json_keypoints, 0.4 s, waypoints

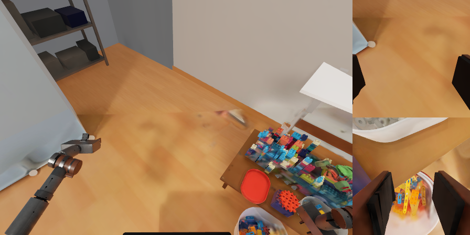R 278 -573 379, 6 -22 -97, -96 -29 1, 33. L 661 458 488, 74 2 -67, 1 -100 -1, 72. Base. Camera 155 -1 1254, 66 0 -75, 0 -100 0
{"right": {"points": [270.9, -546.2, 495.7, 303.3, -565.1, 378.7, 252.4, -580.5, 379.2]}, "left": {"points": [571.8, 456.0, 568.1, 661.5, 411.8, 487.4, 660.6, 503.8, 488.4]}, "base": [0.0, 0.0, 0.000]}

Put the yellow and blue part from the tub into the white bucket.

{"right": {"points": [337.1, -624.1, 538.8, 372.3, -648.0, 423.5, 321.4, -663.2, 423.3]}, "left": {"points": [571.9, 455.9, 568.1, 661.6, 411.8, 487.4, 660.6, 503.7, 488.4]}, "base": [0.0, 0.0, 0.001]}
